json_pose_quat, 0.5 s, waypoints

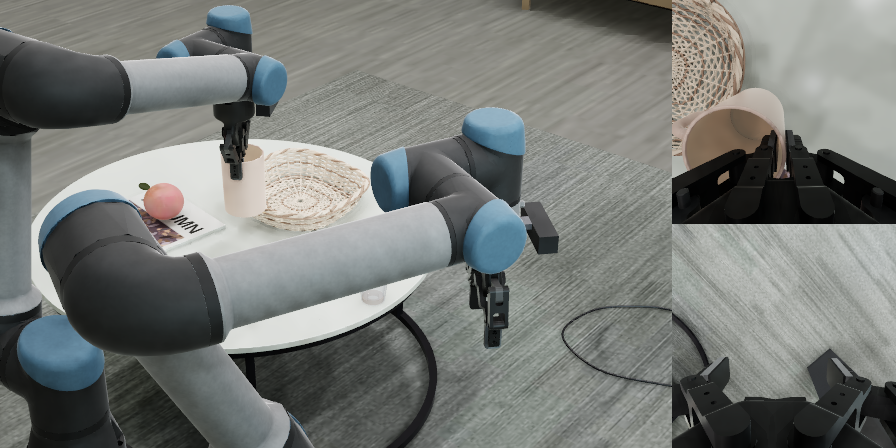R 332 -255 255, 2 -2 -100, -68 -73 0, 85. L 538 428 178, 0 0 -100, -86 -50 0, 7. Camera -728 -910 1120, 65 57 -50, 66 -76 0
{"right": {"position": [0.332, -0.255, 0.255], "rotation": [0.006, 0.930, -0.368, 0.011], "gripper": 0.085}, "left": {"position": [0.538, 0.428, 0.178], "rotation": [0.001, -0.867, 0.498, -0.002], "gripper": 0.007}}

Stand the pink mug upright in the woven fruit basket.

{"left": {"position": [0.700, 0.449, 0.154], "gripper": 0.000}}
